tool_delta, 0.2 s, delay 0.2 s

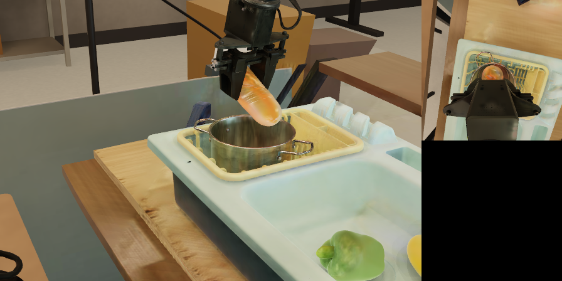R 38 207 624, -15 98 12, 78 4 63, 31. Camera 329, 0 40 92, 100 0 0

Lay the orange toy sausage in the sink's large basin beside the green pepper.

R462504491503499535494
